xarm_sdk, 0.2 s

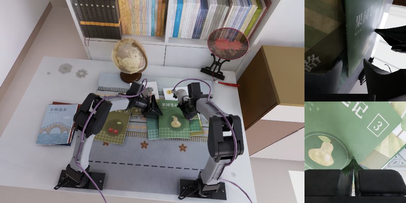R 359 -208 34, 26 22 -94, 66 -75 0, 0. L 358 -55 33, 5 -84 -54, 4 -54 84, 45. Camera -100 -35 966, 50 2 -87, 7 -100 2
right.set_servo_cartesian([358.5, -207.9, 33.6, 179.7, -20.0, 41.7])
right.set_gripper_position(0)
left.set_servo_cartesian([357.8, -55.4, 33.2, 123.0, 0.0, 3.7])
left.set_gripper_position(443)

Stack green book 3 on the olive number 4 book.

right.set_servo_cartesian([355.0, -204.5, 20.6, 180.9, -18.9, 41.3])
left.set_servo_cartesian([352.3, -70.8, 30.2, 124.4, 0.3, 3.5])
left.set_gripper_position(451)
